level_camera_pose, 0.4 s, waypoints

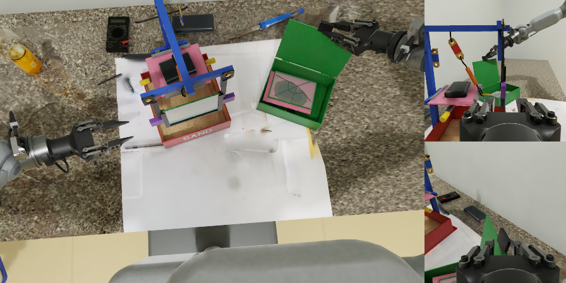R 305 814 504, -65 52 55, 64 -2 77, 30. L -205 804 226, 93 17 32, 33 -2 -94, 39. Camera 1044, 0 97 24, 100 0 0
R576703376435552555564498577030 L449701307593517532533498406039

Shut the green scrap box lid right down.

R572703362431544557551473582030 L449701307593517532533498406040
